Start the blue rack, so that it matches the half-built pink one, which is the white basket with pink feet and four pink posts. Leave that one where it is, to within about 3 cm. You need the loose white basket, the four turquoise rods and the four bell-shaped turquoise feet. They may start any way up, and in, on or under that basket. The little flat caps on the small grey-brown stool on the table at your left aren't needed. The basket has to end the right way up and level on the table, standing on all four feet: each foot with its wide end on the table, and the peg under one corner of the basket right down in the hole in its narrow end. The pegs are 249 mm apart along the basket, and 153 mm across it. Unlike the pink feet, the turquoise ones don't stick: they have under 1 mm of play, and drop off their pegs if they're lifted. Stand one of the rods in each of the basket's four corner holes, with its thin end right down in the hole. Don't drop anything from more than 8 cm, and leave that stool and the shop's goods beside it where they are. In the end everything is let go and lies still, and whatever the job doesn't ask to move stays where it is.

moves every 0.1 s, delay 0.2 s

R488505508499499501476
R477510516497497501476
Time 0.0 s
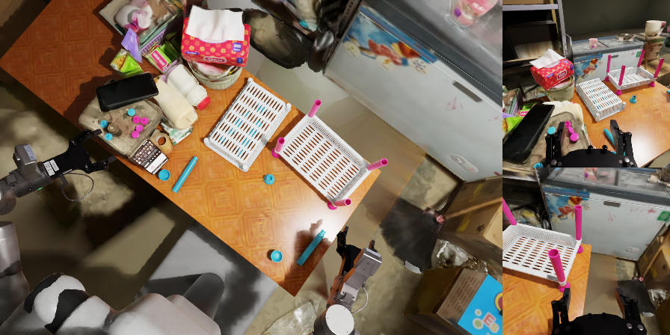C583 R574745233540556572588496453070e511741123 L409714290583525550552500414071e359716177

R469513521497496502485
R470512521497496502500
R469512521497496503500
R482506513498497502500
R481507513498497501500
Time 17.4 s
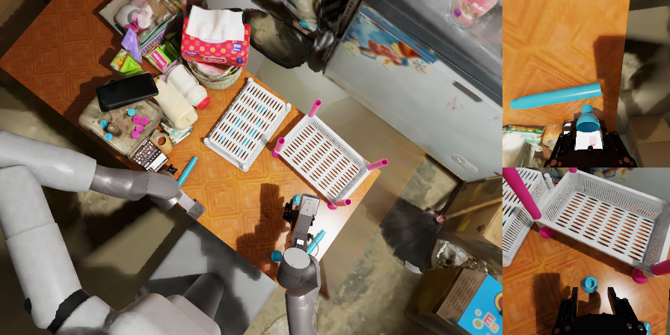C583 R539771253516577561596502472046e537733135 L428780279475594524432501426035e380669272

R528497479e512486478
R506499494
hold
hold
hold
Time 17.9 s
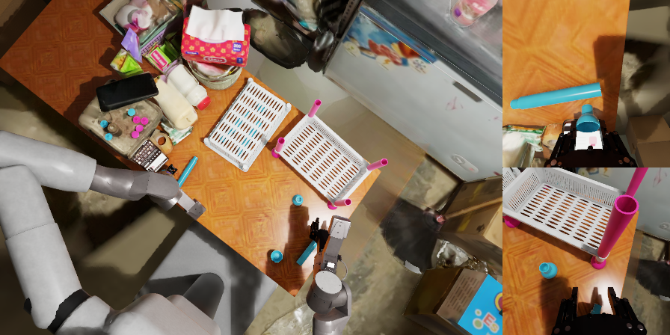C583 R556771241518577561596500471046e545726121 L428780279475594524432501426035e380669272

hold
L502496500e499497500
L504486501e499490499
L507472501e498480498
L509462501500500499500e497473496
L508456500e495469494
L505455498e493468491
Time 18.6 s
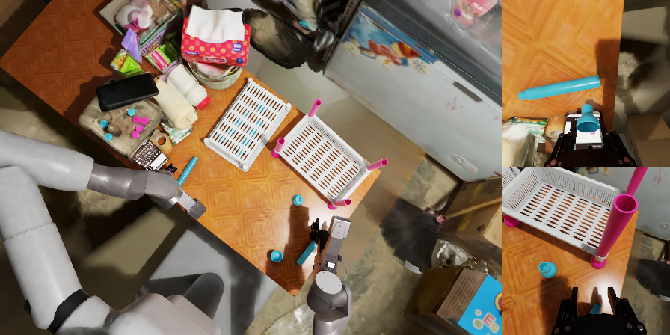C583 R556771241518577561596500471046e546726121 L430772279475594523433499426035e380664272

L503459497e493471490
L501468497e493478491
L500480498e495486494
L500491499e498494497
L500498500
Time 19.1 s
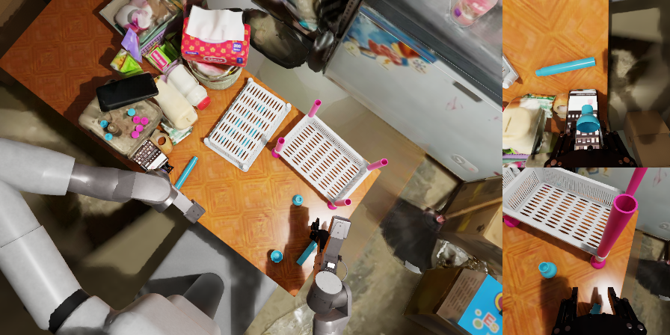C583 R556771241518577561596500471046e546726121 L431754277475594523433500426035e378652268

hold
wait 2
L498500500e498500499
L496500501498497498500e490501495
L495501501496493494500e478504489
L497501502495490490500e468509484
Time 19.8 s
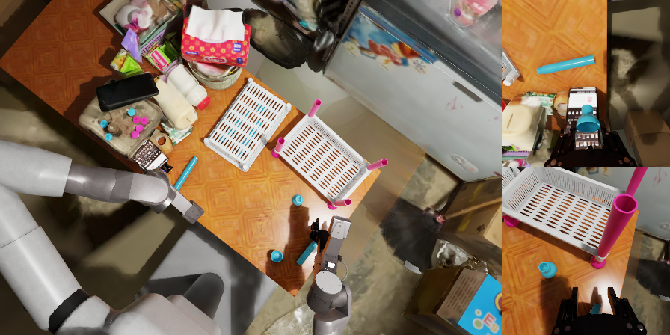C583 R556771241518577561596500471046e546726121 L431753277476594522433500426035e375651267

L501502499492488485500e462516479
L511504495490487480500e458525474
L524503490488487476500e461535473
L541500484486488470500e466545473
L559492481485490465500e474554474
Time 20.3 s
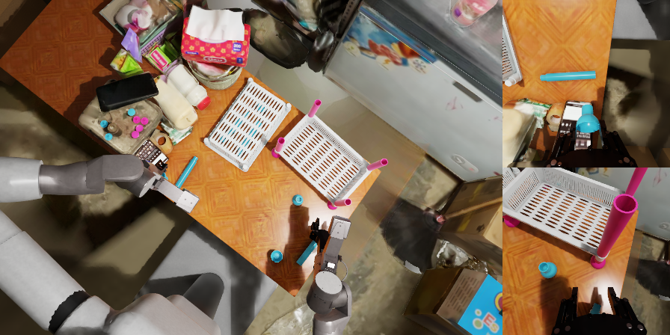C583 R556771241518577561596500471046e546726121 L433755274498600505447503415035e360659258

L574481476484492462500e486558479
L583468475484495461500e497566484
L599449468483499455500e511573490
L595434469485501457500e522567496
L581427469486503462500e530557501
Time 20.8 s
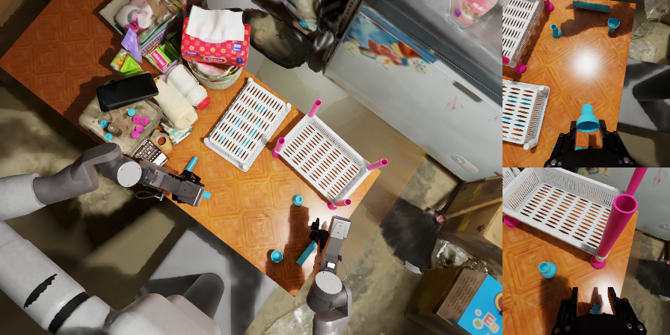C583 R556771241518577561596500471046e546726121 L468745261559578481462506408035e352686247

L570424468487505465500e535548504
L556427469489505470500e536539506
L541436472490505476500e533529506
L527451478493505482500e527519506
L515471488496503490500e517511504
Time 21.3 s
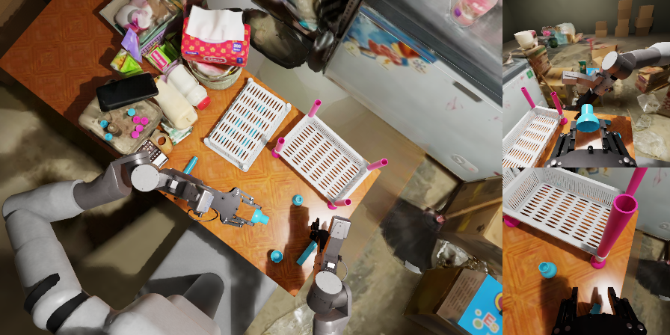C583 R556771241518577561596500471046e546726121 L504709245590522463461508408035e365712248

L507489496498501496500e508505502
L502497500
hold
hold
hold
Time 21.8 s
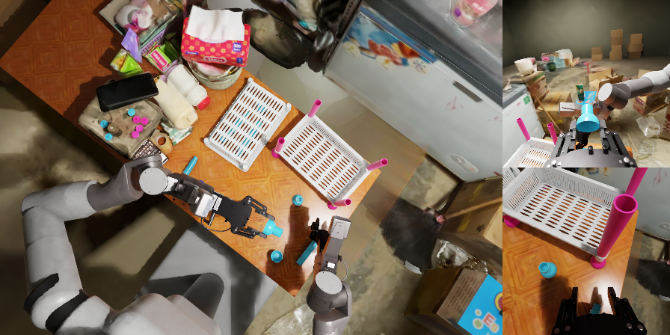C583 R556771241518577561596500471046e546726121 L509699240591508459458509410035e373717249

hold
L506506502e505504500
L521524502499498500500e516514497
L538544495e529525493
L546555480e537529491
L543551469499502501500e536524490
L529535471e525516493
L512514485e511506497
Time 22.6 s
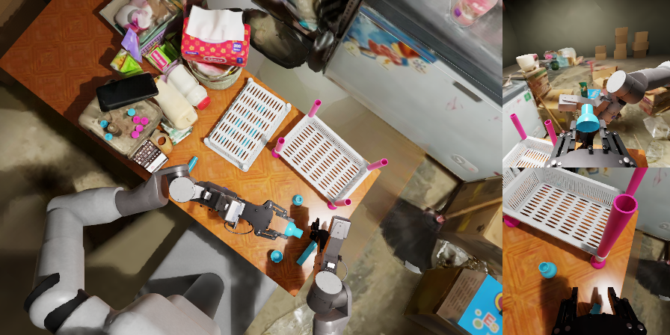C583 R556771241518577561596500471046e546726121 L525716237592508461460509409035e383725247

L503503496
hold
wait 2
R497494498502499505500
R495487496504499510500
R497479492505499512500
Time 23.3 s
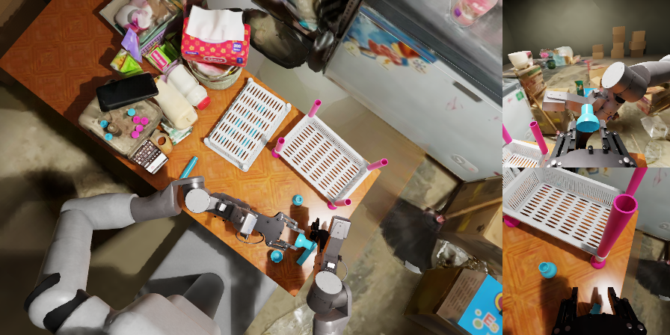C583 R555771241516577561596502472046e546725120 L530722231591509460459508409035e388728245

R495476490506499515500e512481480
R495475490506499515500e513478478
R497475489506499514500
R495475489506499515500
R495476489506499516500
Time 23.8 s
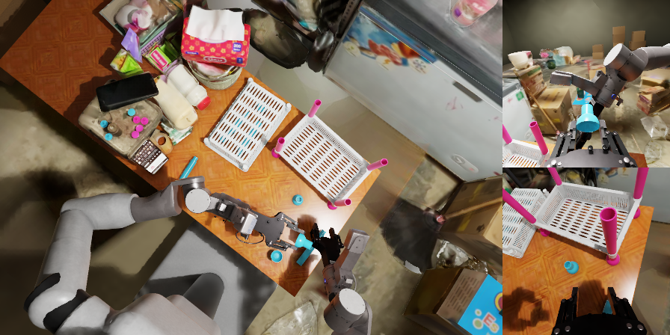C583 R551759237494572569592530476046e550718112 L530723231591509460459508409035e389728245

R495476490506498516500
R496477489505498515500e505482483
R497478489505499515500e504482484
R496478489505499516500
R495478489506499516500
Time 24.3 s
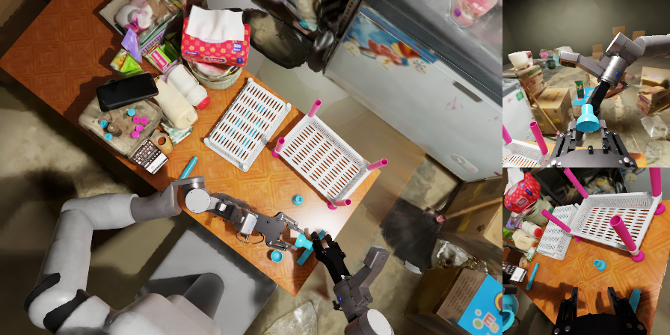C583 R547745232471558576579559485046e552711103 L530723231591509460459508409035e389728245

R495478489506499516500
R495479489505499516500
R495478489505499516500
R495477490505499516500
R494478490505499516500
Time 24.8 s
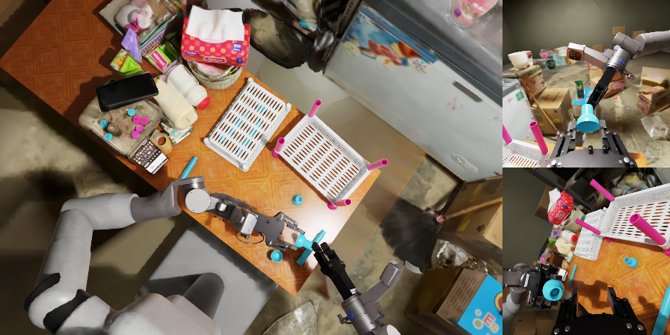C583 R542732227454537581558582496046e551706097 L530723231591509460459508409035e389728245

R494478490506499516500e498492492
R494478490506498517500e499492492
R498490493502499509500
R501500498
hold
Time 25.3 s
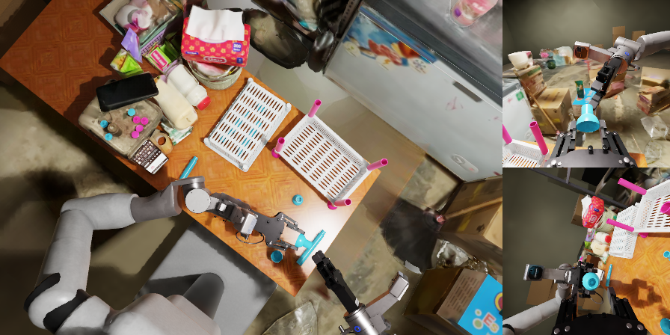C583 R539719223444513582532594507046e549703093 L530723231591509460459508409035e389728245

hold
hold
R495503508e501505505
R484507522499500500500e504514516
R480504526499499501500e505516520
R487498515e503509513
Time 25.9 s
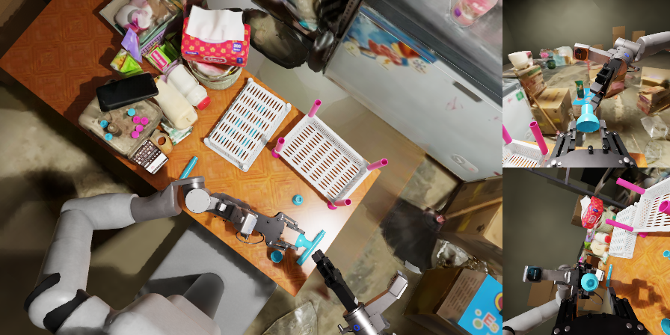C583 R538721225445514582532595505046e550704094 L530723231591509460459508409035e389728245

R496497505
hold
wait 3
R500500500500500500494
R500500500500500500494
R500500500500500500488
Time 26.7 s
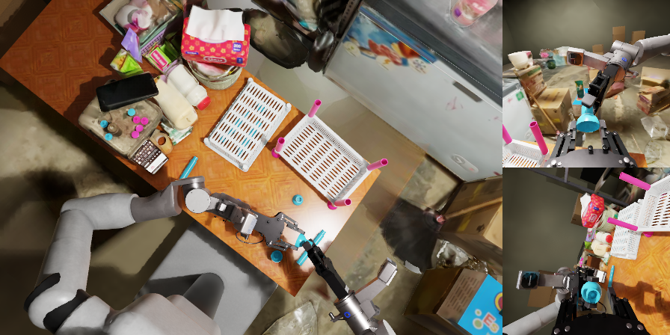C583 R534721230444514581531595505045e551708098 L530723231591509460459508409035e389728245

R500500500500500500488
R500500500500500500488
R500500500500500500488
R500500500500500500488
R500500500500500500488
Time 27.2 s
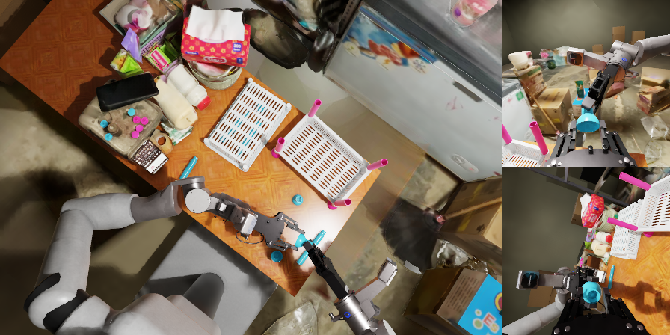C583 R534721230444514581531595505028e550708098 L530723231591509460459508409035e389728245

R500500500500500500488
R500500500500500500489
R500500500500500500494
R500500500500500500494 L500500500501501500525
R500500500500500500494 L500500500501501500525
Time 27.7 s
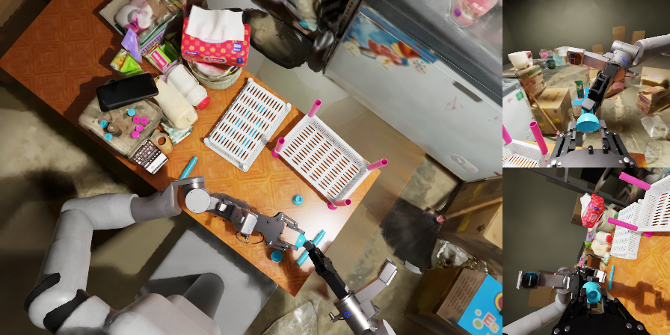C583 R533721230444514581531595505020e550708098 L530723231591509460459508409035e389728245

R500500500500500500504 L499500499500500500517
hold
hold
hold
hold
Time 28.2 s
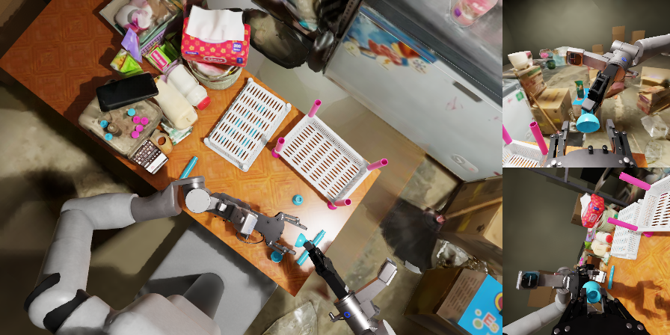C583 R533721230444514581531595505020e550708098 L530722231591509459459509409059e388728245

L494500502
L489499505
L487498507
L489499505
L492495504
L493489503
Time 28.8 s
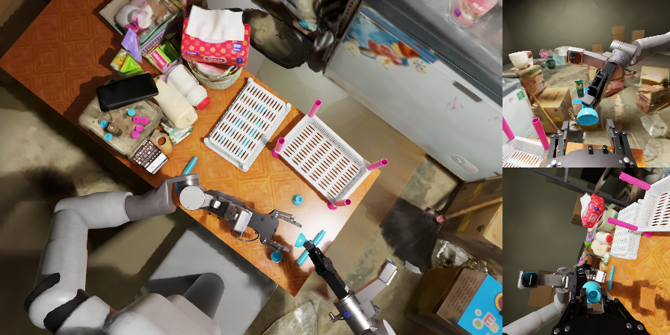C583 R533721230444514581531595505020e550708098 L526722233591509460459509409059e385727246

L493487503
L492487503
L492487503
L494491503
L497490501
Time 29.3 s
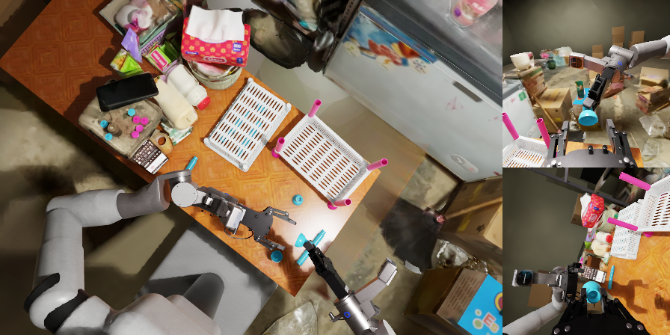C583 R533721230444514581531595505020e550708098 L522717235591509459459509409059e382724247

L499487501
L500484501
L500484501
L499484501
L499483501
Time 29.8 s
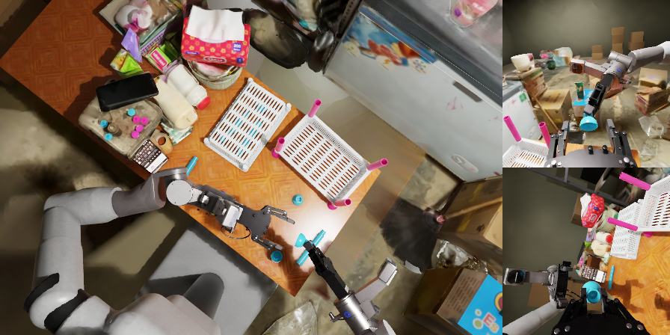C583 R533721230444514581531595505020e550708098 L521711235591509459459508409059e381723248

L500489502
L500489501
L500487501
L501483501
L501483501
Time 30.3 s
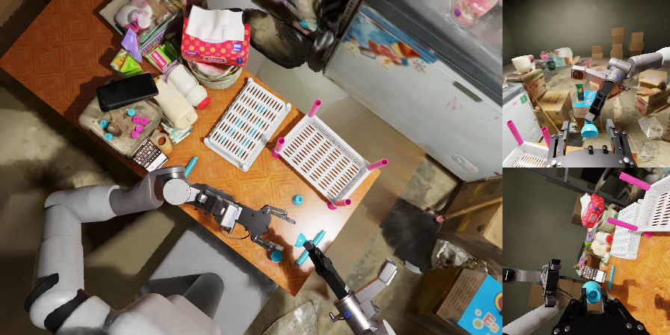C583 R533721230444514581531595505020e550708098 L520705235591509459459508409059e382722250

L500483500
L500483500
L501488500
L501493500
L501497500
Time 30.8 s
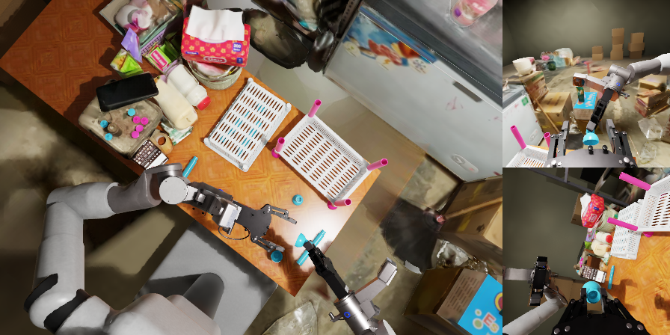C583 R533721230444514581531595505020e551708098 L520698235591509459459508409059e384721252

L501498500
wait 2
R511501495e503495499
R531503486e506487496
R538505484e507484495
R523504492e504491498
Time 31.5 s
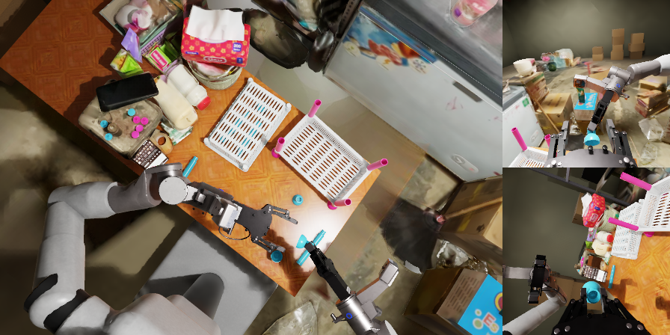C583 R536721228443513581530595506020e551707098 L521697235591509459459509409059e384721252

R506502498
hold
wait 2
R500503500e500501501
R496509503498500500500e500504503
R490517508496500500500e499509507
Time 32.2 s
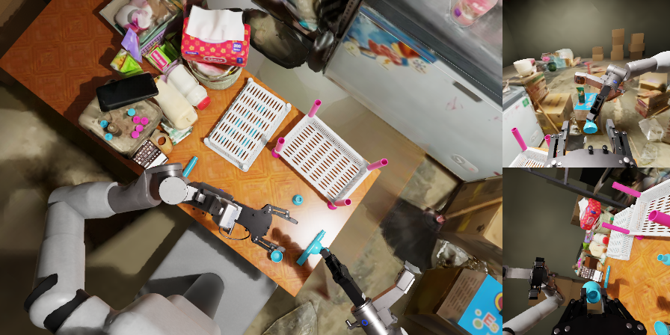C583 R544722226444514581531595505020e552704097 L521697235591509459459509409059e384721252

R482524513496499500500e498515511
R474530517495498499500e497519516
R466535521493497499500e497522521
R457536524493495498500e498523526
R448537527493493496500e498524531
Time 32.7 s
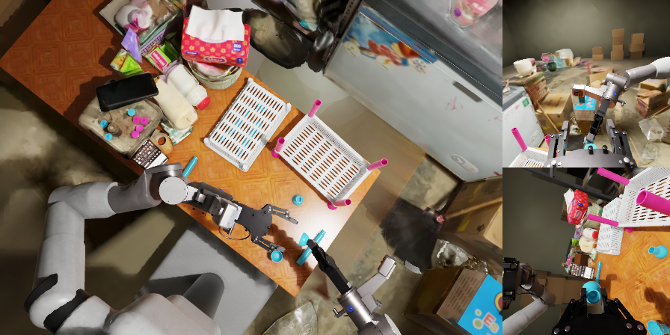C583 R536735231443523579533594496020e551710103 L521697235591509459459509409059e384721252

R440535527493491494500e498523537
R433533526493489492500e498521541
R428530524493488489500e498518546
R425527520495486486500e498514550
R425523515496484484500e499509553
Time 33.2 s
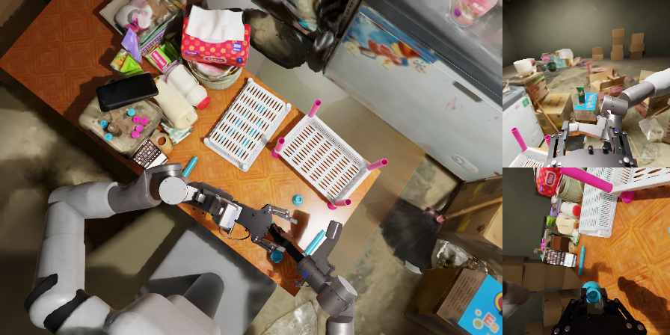C583 R507756243437542565546588487020e550721120 L521697235591509459459509409059e384721252

R430521509497483481500e498504556
R438520505500483478500e498499556
R448518502502483476500e497494555
R459518499503484474500e496490554
R470515499504485474500e495486551
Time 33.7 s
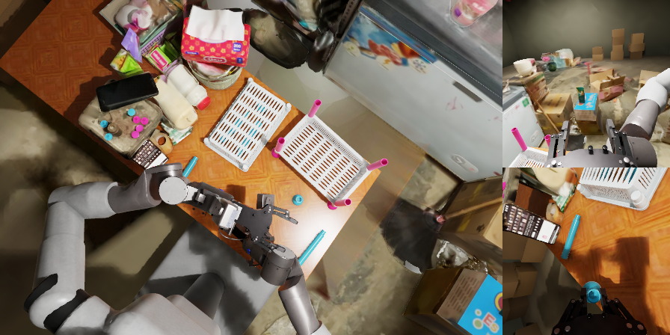C583 R474771247442568545576565499020e549724146 L521697235591509459459509409059e384721252

R480514498505486474500e495483546
R489511500507488475500e494482541
R496509500507490477500e494482535
R500506501507491480500e494483529
R502503502507492484500e495485523
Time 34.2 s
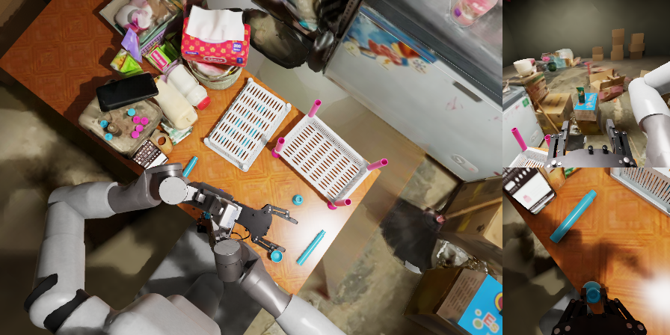C583 R464779246469586541595523522020e546717168 L521697235591509459459509409059e384721252

R503502502505495488500e496489516
R502501501503497493500e497493510
Re499497504
hold
hold
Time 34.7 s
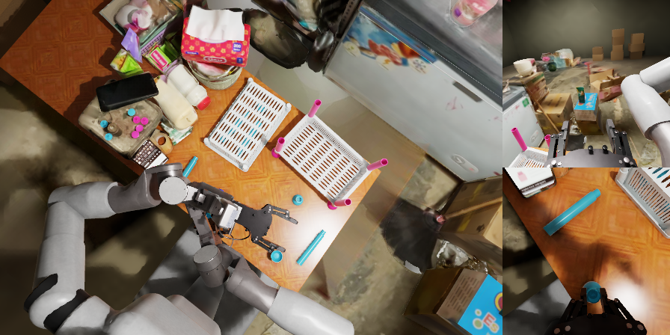C583 R465781247484587546595500532020e544711178 L521697235591509459459509409059e384721252

hold
hold
R499500501e499500501
R498503502e498501501
R499504502e498501501
R499503501e499501501
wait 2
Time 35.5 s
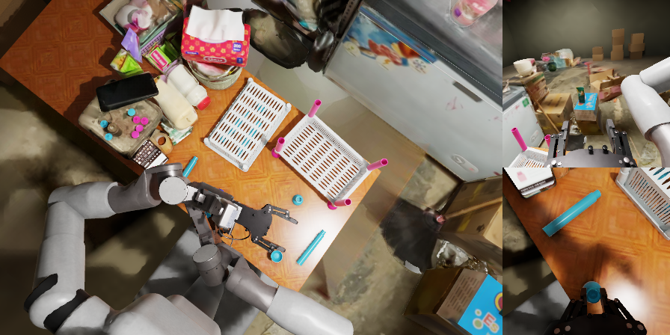C583 R465782248485587547595499532020e544711178 L521697235591509459459509409059e384721252

hold
hold
R500501499499500501528
R500501500499500500528
R501500500500500500519
hold
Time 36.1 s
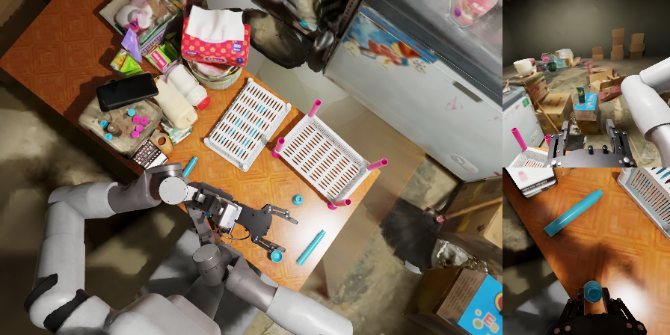C583 R464782248484587546595500532035e544711178 L521697235591509459459509409059e384721252

hold
hold
hold
R502488497500500500514
R504477493500500500514
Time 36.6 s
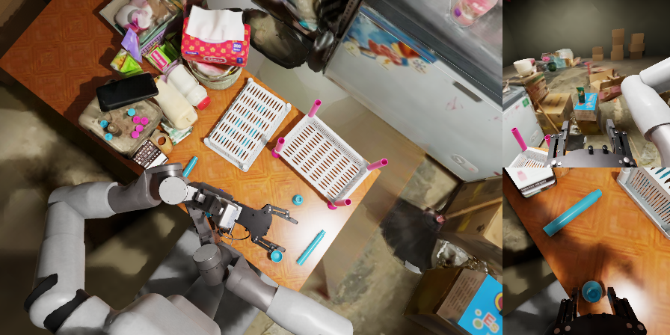C583 R465782248484587546595500532046e544711178 L521697235591509459459509409059e384721252

R514476489499500499509
R523482484497499498500
R524487486497499498500
R526491487497499499500
R530495484496499498500
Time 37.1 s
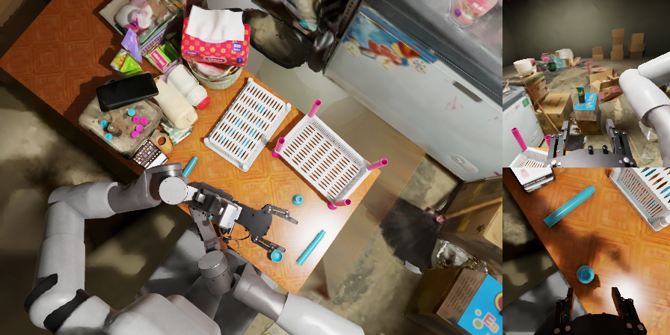C583 R471774241485589543594500533059e550707175 L521697235591509459459509409059e384721252

R533497484495500497500
R531497484495499498500
R532497484496499498500
R533498485496500498500
R532499484496499498500
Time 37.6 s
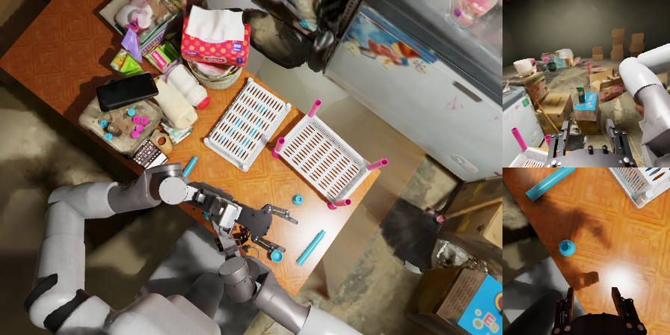C583 R485772233487593535594500535059e559701166 L521697235591509459459509409059e384721252

R533498483495499498500
R532498483495499497500e515476484
R532499484496500497500e514474485
R533499484496499497500
R531499485496499498500
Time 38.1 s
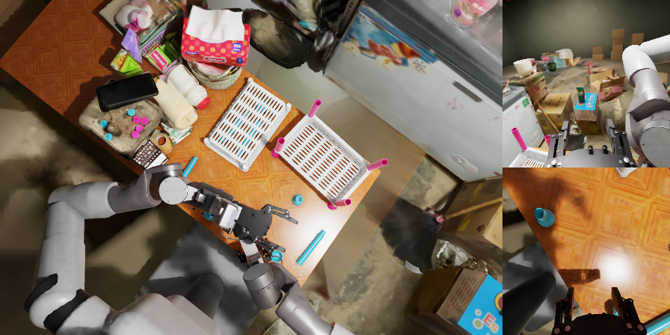C583 R501771224489596526593501537059e567692157 L521697235591509459459509409059e384721252

R520499491497500499500
R516499492498500498500e505482496
R515500492498499498500e505479497
R517499493498499498500
R514499494
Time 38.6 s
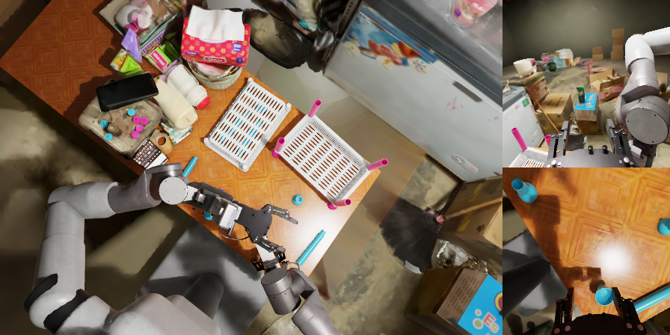C583 R512771218491598520592501539059e571684150 L521697235591509459459509409059e384721252

R511500495498500499500
R509500494e502484501
R508500496e502482503
R509499497499500498500
R508500497
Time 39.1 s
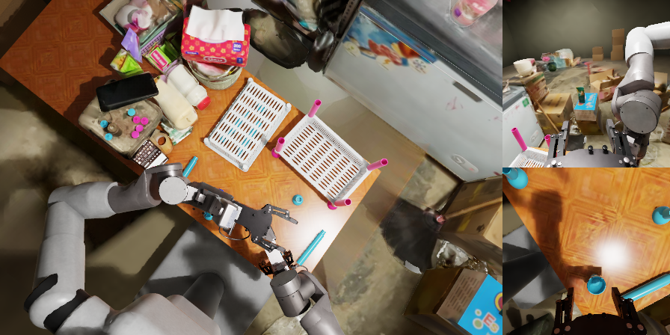C583 R517771215492598517592501539059e572679148 L521697235591509459459509409059e384721252

R507500497
R505500497e500491502
R502500499e500492504
hold
hold
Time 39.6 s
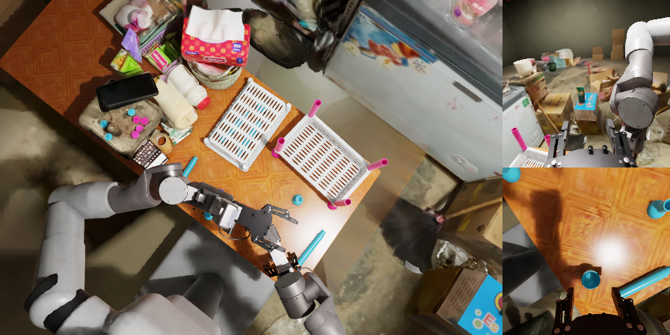C583 R520770214493598517592500539059e573675148 L521697235591509459459509409059e384721252

hold
R498512501499499500500e498503509
R496533503e495509521
R497538502e494511522
R498522498e497507513
R500506499
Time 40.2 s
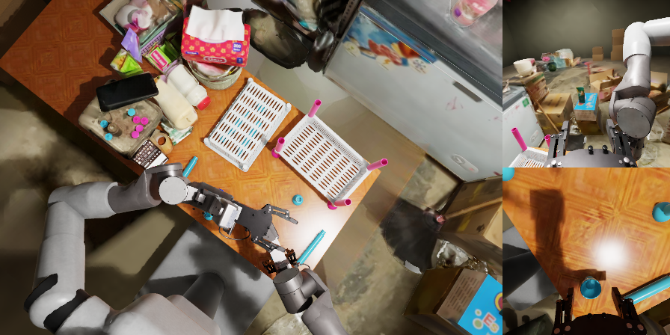C583 R519778215493598517592500539059e572675151 L521697235591509459459509409059e384721252

hold
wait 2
R500501500499500499494
R500501500499500499494
R500500500500500500488
R500500500500500500488
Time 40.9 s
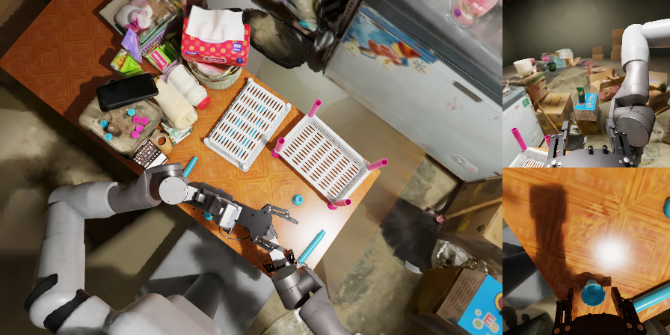C583 R519781215493599515592500540056e571677154 L521697235591509459459509409059e384721252

R500500500500500500488
R500500500500500500488
R500500500500500500488
R500500500500500500488
R500500500500500500488
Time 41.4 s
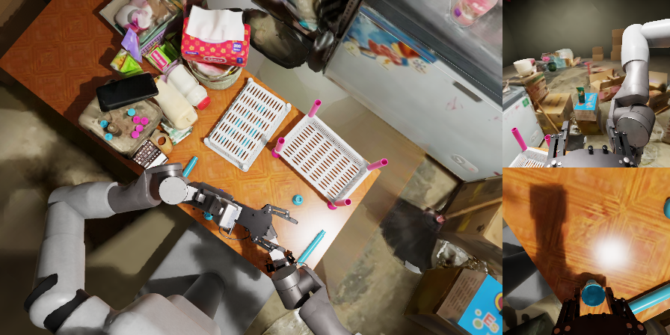C583 R519781215493599515592500540037e571677154 L521697235591509459459509409059e384721252

R500500500500500500494
R500488501500501501494
R501476502501501502494
R506475511505503508504
R508480516508505514500
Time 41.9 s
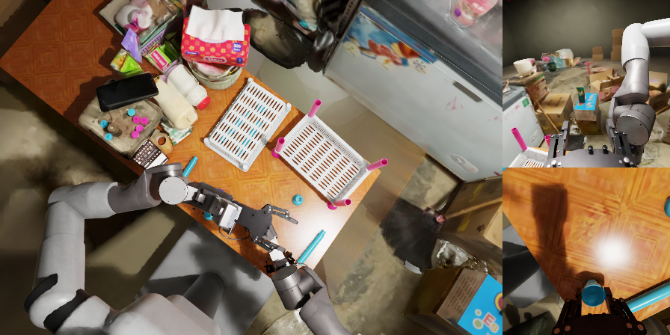C583 R519779215492599515592501539035e572676153 L521697235591509459459509409059e384721252

R514486517508507515500
R514490516508507515500
R514492516508507515500
R513493515508506515500
R513494516507506515500
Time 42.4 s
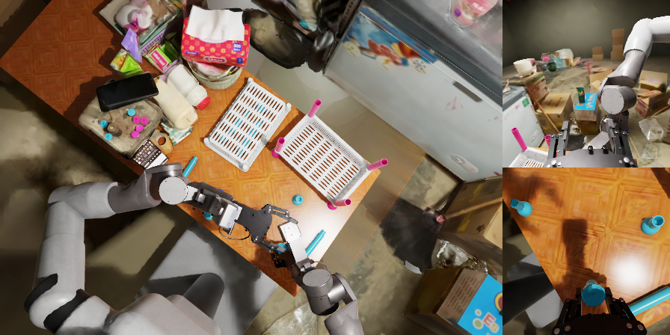C583 R521770222469591529592521533035e574673140 L521697235591509459459509409059e384721252

R513494515507506515500
R513494515508506515500
R513495514507507515500
R512495514507507516500
R512495515507506516500
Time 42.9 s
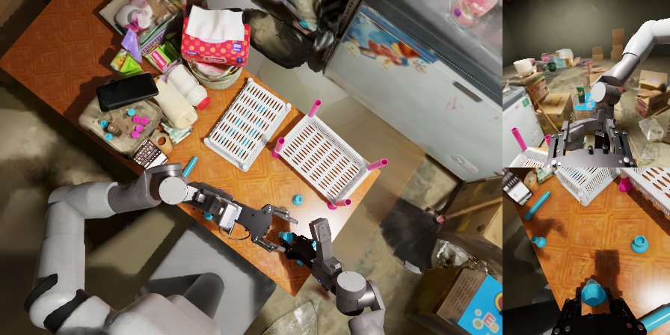C583 R526765231448573545585543529035e574676133 L521697235591509459459509409059e384721252

R512496514507506515500
R511495515507506515500
R510495515507505515500
R511496515507505515500
R510496515507506516500
